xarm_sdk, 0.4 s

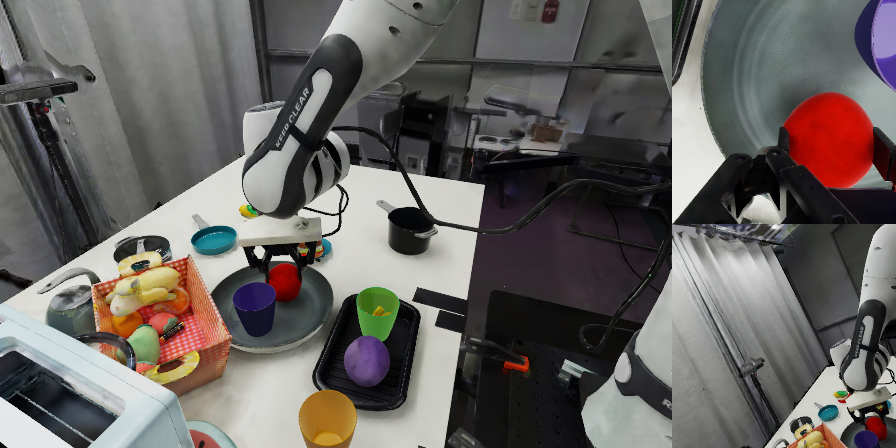R 583 -114 64, 0 0 -100, 87 49 0, 60. Camera 250 404 563, 33 -79 -52, -92 -39 0
arm.set_servo_cartesian([583.2, -113.9, 64.3, -179.8, -0.1, 119.4])
arm.set_gripper_position(579)

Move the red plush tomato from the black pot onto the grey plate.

arm.set_servo_cartesian([582.3, -113.3, 66.4, -179.9, -0.1, 119.5])
arm.set_gripper_position(847)
